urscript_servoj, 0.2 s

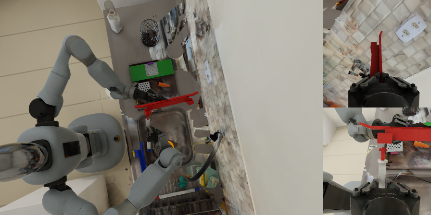R joints 55 72 -100 72 85 -23 -71, 480 33 224, -27 55 -79, 96 9 -27, 18. L joints 138 37 -57 -111 143 19 66, 607 159 249, 88 -41 23, 15 70 70, 7. Camera 537 16 1456, 3 9 -100, 98 -19 1
servoj([0.9568, 1.2649, -1.7519, 1.2515, 1.4888, -0.4025, -1.2407]) # right
rq_move(210) # right
servoj([2.4104, 0.6545, -0.9918, -1.9428, 2.5026, 0.3362, 1.1597]) # left
rq_move(237) # left

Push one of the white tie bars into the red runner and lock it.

servoj([0.9579, 1.2753, -1.7473, 1.2331, 1.4953, -0.4096, -1.2493]) # right
rq_move(255) # right
rq_move(255) # left
